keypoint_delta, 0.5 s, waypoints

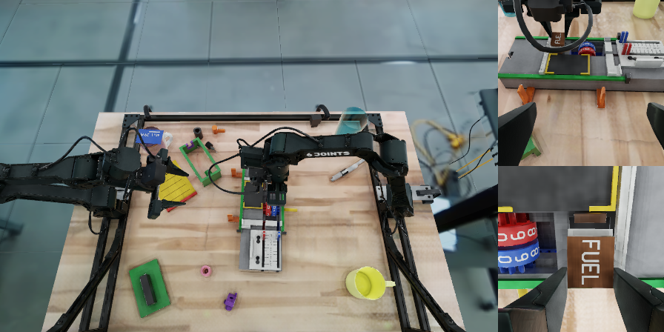R 84 853 328, 2 100 0, 5 0 100, 32. L -188 741 271, 85 53 1, 1 1 -100, 80. Camera 937, -1 91 42, 100 1 0

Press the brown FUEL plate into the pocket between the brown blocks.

R497506493508500548505498484 L500500500500500496500500505
